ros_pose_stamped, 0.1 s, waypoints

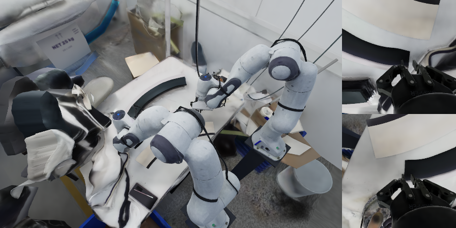R 452 -143 36, -1 1 -100, 75 67 -1, 27. L 574 379 34, 0 -1 -100, -32 95 -1, 35. Camera 17 525 1139, 42 -38 -83, -67 -74 0
right_pose: {position: {x: 0.4522, y: -0.1428, z: 0.0356}, orientation: {x: -0.409, y: -0.912, z: 0.000, w: 0.007}}
right_gripper: {position: 0.0267}
left_pose: {position: {x: 0.5745, y: 0.3787, z: 0.0335}, orientation: {x: -0.162, y: 0.987, z: -0.004, w: 0.000}}
left_gripper: {position: 0.0354}

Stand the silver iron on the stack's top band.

right_pose: {position: {x: 0.4508, y: -0.1462, z: 0.1086}, orientation: {x: -0.407, y: -0.914, z: 0.000, w: 0.000}}
right_gripper: {position: 0.0262}
left_pose: {position: {x: 0.5697, y: 0.3792, z: 0.0714}, orientation: {x: -0.164, y: 0.987, z: -0.001, w: -0.004}}
left_gripper: {position: 0.0352}
